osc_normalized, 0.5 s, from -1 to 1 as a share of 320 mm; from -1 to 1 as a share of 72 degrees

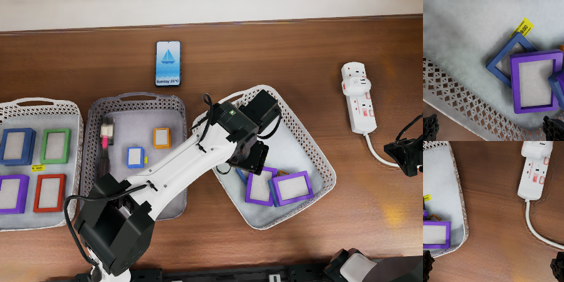R 241 -373 261, 53 23 -82, 24 -96 -11, 88. L 268 -41 129, 9 -11 -99, -37 -93 7, 77. Camera 16 28 905, 36 -1 -93, -4 -100 -1

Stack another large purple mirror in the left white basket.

[0.000, 0.000, 0.000, 0.000, 0.000, 0.000, -1.00, -0.133, -0.227, -0.041, 0.039, -0.084, -0.534, -0.77]
